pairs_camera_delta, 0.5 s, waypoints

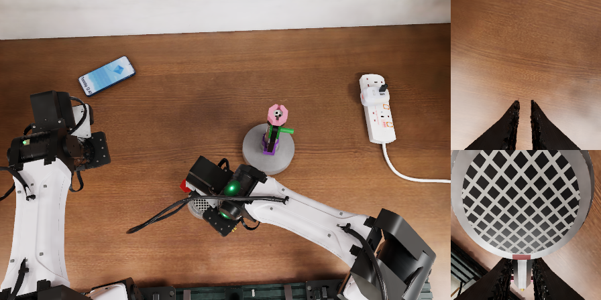R -5 155 818, -16 39 91, 66 -64 39, 18. L -286 8 780, -6 3 100, 98 -21 6, 15. Camera 906, -1 -35 -94

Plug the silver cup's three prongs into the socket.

R: position x=+30 y=-71 z=-63 rotation rx=+0.4 ry=-25.4 rz=+14.4 grip=-14 | L: position x=+4 y=+1 z=+0 rotation rx=+0.3 ry=+0.3 rz=+0.3 grip=-1
